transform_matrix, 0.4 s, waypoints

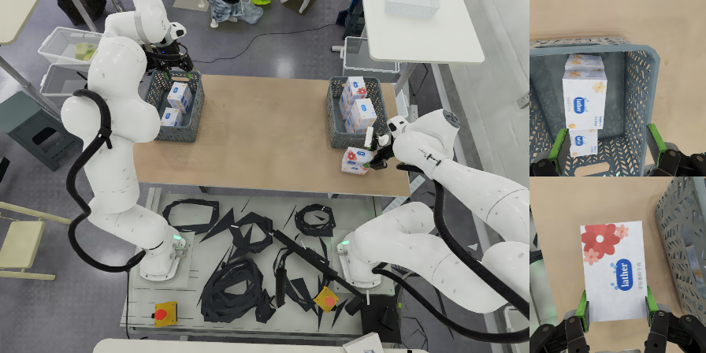R 321 -412 89, 8 41 -91, 98 -19 0, 55. L 630 367 174, -14 -10 -99, -6 -99 11, 81. Camera -221 -24 1069, 42 2 -91, 4 -100 0
right matrix: 0.173 0.981 0.083 0.321 0.892 -0.192 0.409 -0.412 0.418 0.004 -0.909 0.089; gripper: 0.055
left matrix: 0.989 -0.062 -0.137 0.630 -0.076 -0.992 -0.101 0.367 -0.130 0.110 -0.985 0.174; gripper: 0.081

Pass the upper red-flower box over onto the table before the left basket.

right matrix: 0.134 0.977 0.164 0.326 0.897 -0.190 0.399 -0.382 0.421 0.093 -0.902 0.160; gripper: 0.015
left matrix: 0.995 0.090 0.037 0.586 0.097 -0.952 -0.292 0.336 0.009 0.294 -0.956 0.240; gripper: 0.082
